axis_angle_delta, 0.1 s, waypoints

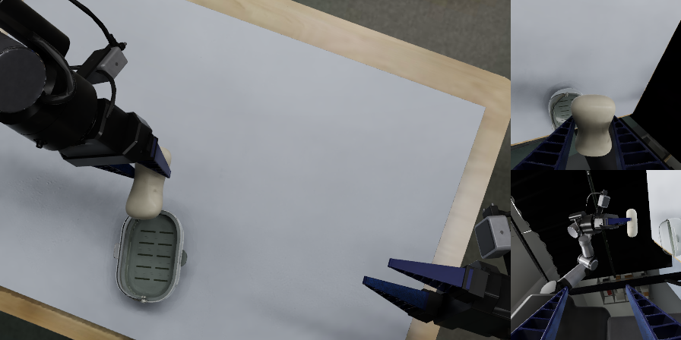R 260 -84 257, 0 99 14, -25 14 -96, 76. L 285 220 159, 0 -52 -85, 27 -82 50, 47. Camera 160 29 1125, 18 7 -98, 36 -93 0

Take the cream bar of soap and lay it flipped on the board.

right position: 0.0 0.0 -0.1; rotation: 0.15 0.10 0.98 0.2; gripper: 7.6
left position: 0.2 2.8 -1.9; rotation: 1.00 -0.06 -0.08 8.7; gripper: 3.0
